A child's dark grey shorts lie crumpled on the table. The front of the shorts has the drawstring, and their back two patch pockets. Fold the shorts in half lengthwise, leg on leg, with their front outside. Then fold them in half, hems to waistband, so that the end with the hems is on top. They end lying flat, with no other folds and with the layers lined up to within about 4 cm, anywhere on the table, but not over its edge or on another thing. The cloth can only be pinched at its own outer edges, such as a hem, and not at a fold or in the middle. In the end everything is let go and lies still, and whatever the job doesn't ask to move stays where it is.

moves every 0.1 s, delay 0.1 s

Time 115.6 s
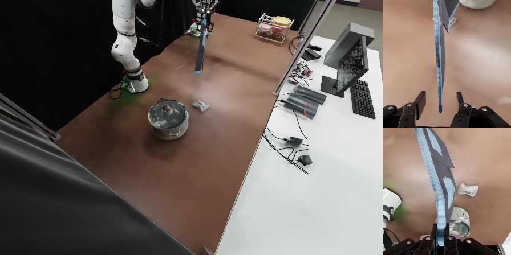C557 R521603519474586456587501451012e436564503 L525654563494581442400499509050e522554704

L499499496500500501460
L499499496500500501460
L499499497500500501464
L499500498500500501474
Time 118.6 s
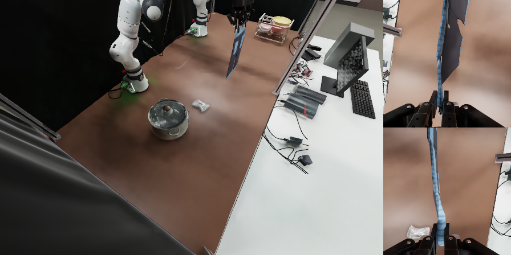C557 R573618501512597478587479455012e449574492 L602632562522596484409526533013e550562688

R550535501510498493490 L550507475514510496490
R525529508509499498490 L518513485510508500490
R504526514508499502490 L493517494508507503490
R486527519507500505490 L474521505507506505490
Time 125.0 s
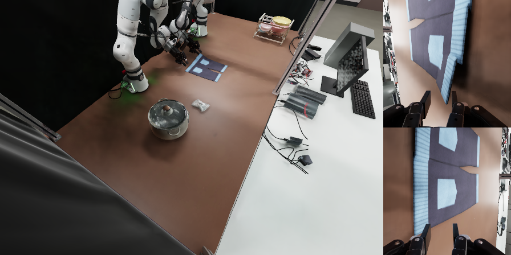C557 R490707553571559462552419472035e439568512 L522710605576558470449581528035e526573666

R498500498
R498500498
R499500499
hold
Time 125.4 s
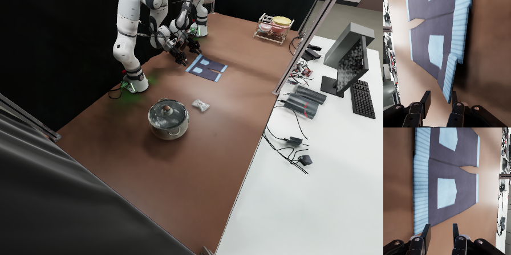C557 R490707552571559462552419473035e438568512 L522710605576558470449581528035e526573666

R492494503 L493494503
R485488507 L485488507
R485480503501500502500 L490480503498494505500
R489473497502500504500 L498473498495487509500
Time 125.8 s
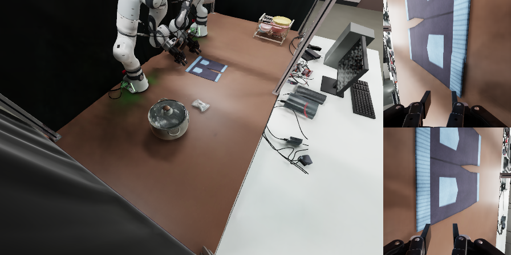C557 R488706553570560461553420473035e436567512 L520710607576559471448581528035e526572667

R498472487504501506500 L514471490493481513500
R506472480505501507500 L526474484492477517500
R511473477504501507500 L533478482491475519500
R511474476504500507500 L536482482492475519500
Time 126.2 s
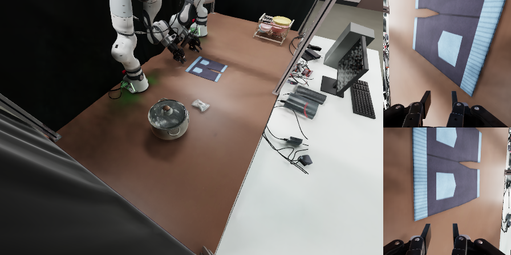C557 R486700551565566462558425469035e424560509 L523703604573566482435575512035e528567673

R512473476504500507500 L535484482492475519500
R512472476505500508500 L533485481491475519500
R516466471506500509500 L531487478491475518500
R521462466507500511500 L529488475491475518500
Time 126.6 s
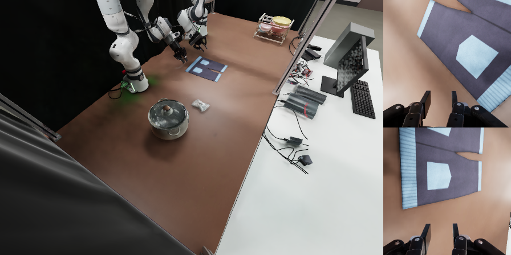C557 R488694543556574463566433466035e405554509 L535698599562578496422561487035e534563679

R525457461508500512500 L525490471491475518500
R526455460509500512500 L521493466491475518500
R525455459511500513500 L516496459492475518500
R523457459512499514500 L510501453492475519500
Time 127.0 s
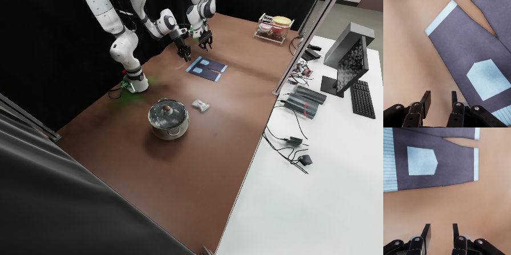C557 R496683530543583466574446460035e389553508 L543694591548588503420545461035e538563681

R523458456514498515500 L501508445493476519500
R524459452516498515500 L496515440493476518500
R525459448518498514500 L489520437494478517500
R526459447521497513500 L484523436495478515500
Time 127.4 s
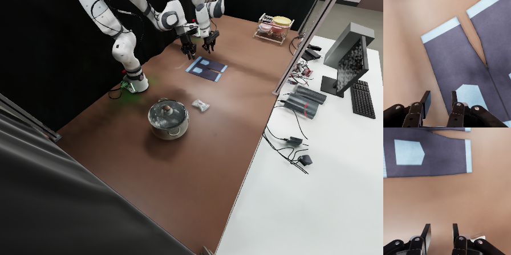C557 R503670515530593479580463453035e382553500 L545692577531595505425527440035e544568675

R525461446525496510500 L480525437496480513500
R525463446528495507500 L477525438497481511500
R523466447530494504500 L476524440498482509500
R523468448531494502500 L477523442498483508500
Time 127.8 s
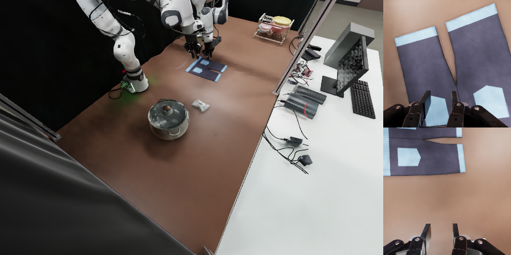C557 R509657498523597505584483448035e381553491 L540696560516599503433513427035e549578665

R520474457527494501500 L480522444499483508500
R520481464522495501500 L482522446499484507500
R517492477512497502500 L484522448499484507500
R514501488505498503500 L485522450499485506500
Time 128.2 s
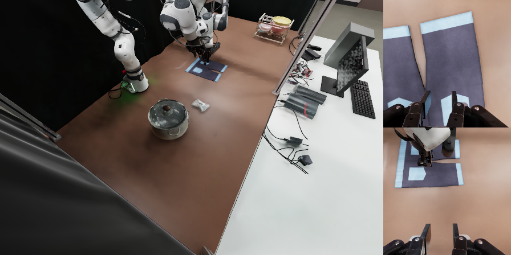C557 R512648486523591533586496450035e383553485 L533699545506600502441505419035e549589655

R511506495501499503500 L488520458499487505500
R509508497500499503500 L491518465500488504500
R507507495 L496514477500491502500
R506506493 L500511486501493500500
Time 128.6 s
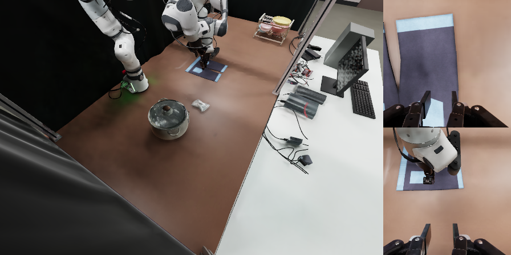C557 R514647485522591536587498451035e386553484 L528702534499600500449500414035e547600648

R504504493 L502509493501494499500
R502502496 L503508496502495498500
L503507498502495498500
L502507499501496498500
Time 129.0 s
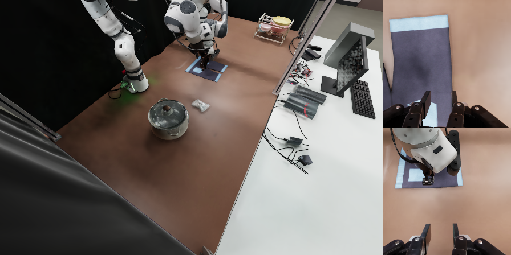C557 R516649483520591536587500451035e389553484 L528703532498600500451499413035e546603647

R499498501 L501507499501497498500
R498499501 L501506499
R498499501 L502503499
R498499501 L502501499
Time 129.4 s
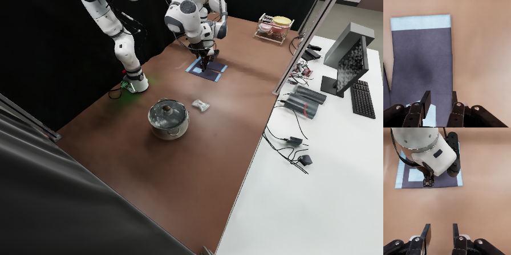C557 R516649483520591536587500451035e390553484 L528705532499600501453501412035e545604646

R498499501 L502499500
R498499501 L502499500
R498499501
R498499501
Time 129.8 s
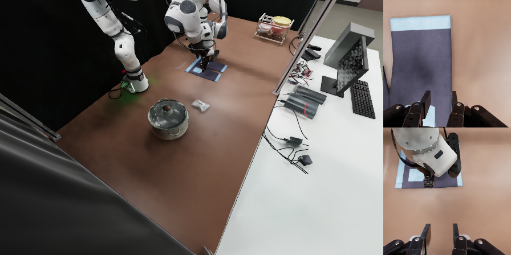C557 R516649483520591536587500451035e390553484 L528705532499600501454501411035e545605645

R498500501
R498501501
R498501501
R499502500 Le488491501
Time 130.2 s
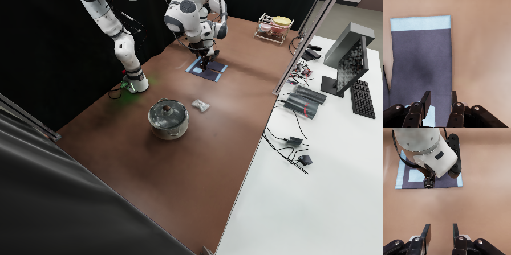C557 R516648483520591536587500451035e389553484 L528705532499600501454501411035e544605645

R499501500 Le474486501
L499498500e461483501
L498494498e453482502
L498492498
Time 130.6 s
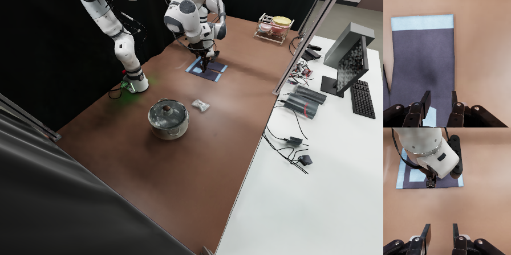C557 R515649484520591536587500451035e389553484 L529707532500600503454502411035e538603645

L501495500
L504500502
L506504503
L505504503
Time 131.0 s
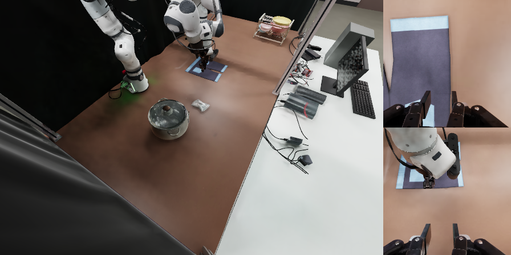C557 R515649484520591536587500451035e389553484 L528704531501600501453502412035e530601645

L500502502
L496499501
L495498500
L496498500
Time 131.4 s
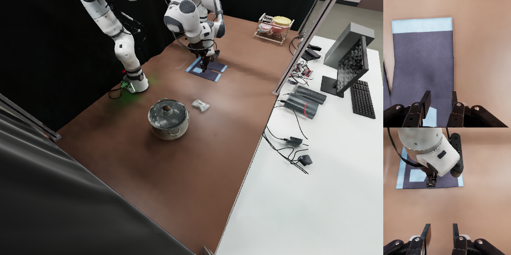C557 R515649484520591536587500451035e389553484 L529706532500600501453501412035e531600645

L497499500
L498500500
hold
hold
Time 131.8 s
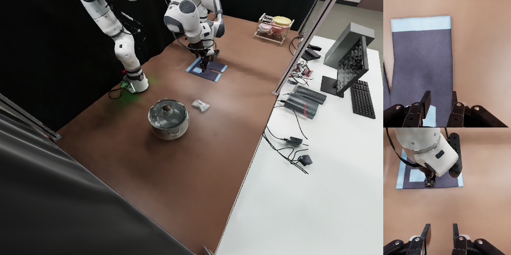C557 R515649484520591536587500451035e389553484 L528705532500600501453501412035e530600645

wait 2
L496510499
L491519499500499500500
L487527497
L485531495
L486531493499497500500
